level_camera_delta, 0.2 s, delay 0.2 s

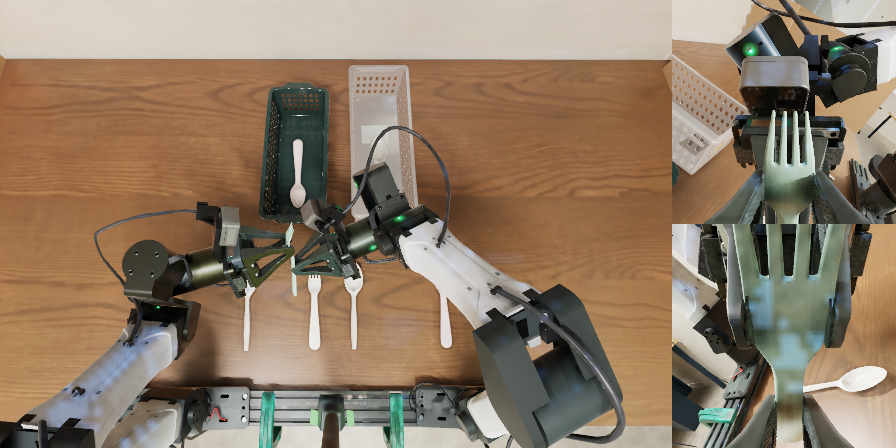R -62 597 93, -91 17 -38, -24 53 82, 15. L -78 552 117, 96 3 28, 26 -53 -81, 25. Camera 750, 0 96 27, 100 0 0

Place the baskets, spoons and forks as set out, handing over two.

R500500500500500500485 L499496499504498500525
